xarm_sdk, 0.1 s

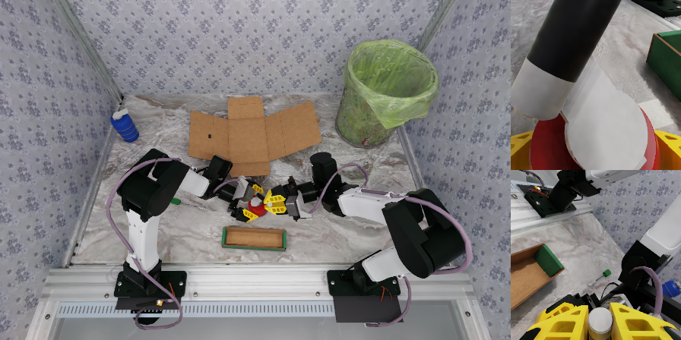R 193 -35 138, -22 96 -16, 64 27 72, 13. L 238 -6 14, -29 -90 -32, -95 31 0, 70. Camera -112 -1 853, 50 0 -87, 0 -100 -1
right.set_servo_cartesian([192.7, -34.9, 138.2, 102.7, -42.8, -176.0])
right.set_gripper_position(121)
left.set_servo_cartesian([237.6, -5.9, 14.1, -179.4, -71.3, -108.5])
left.set_gripper_position(642)

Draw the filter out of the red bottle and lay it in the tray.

right.set_servo_cartesian([193.9, -38.6, 123.5, 103.9, -44.2, -176.7])
right.set_gripper_position(0)
left.set_servo_cartesian([239.9, 0.5, -15.0, -182.1, -68.2, -104.6])
left.set_gripper_position(539)
